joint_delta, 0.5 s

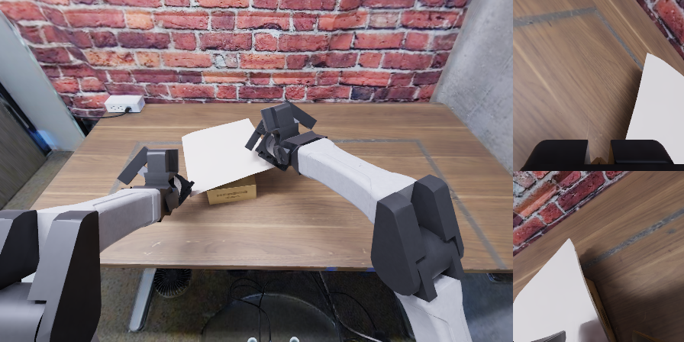R joints 28 135 118 -18 16 49, 574 39 117, 83 13 -55, -21 -83 -51, 74. L joints -1 105 62 3 -16 -50, 482 256 64, 75 26 -61, 61 -63 48, 0. Camera 28 47 610, 70 1 -72, 1 -100 -1

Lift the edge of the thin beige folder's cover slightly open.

R508497537457490510499 L496498495514515500500
